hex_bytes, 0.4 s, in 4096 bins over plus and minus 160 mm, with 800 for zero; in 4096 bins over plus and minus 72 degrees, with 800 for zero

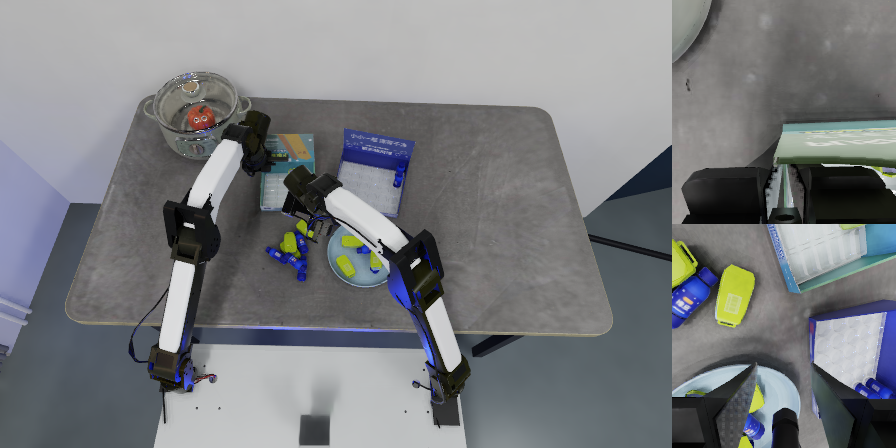R 0 892 506, 13 92 36, 31 -38 87, 45. L -195 923 670, 0 94 34, 100 -1 2, 2. Camera 981, 2 88 47, 100 -2 0

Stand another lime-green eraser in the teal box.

69071480A95374767D794800800800800800800FF5
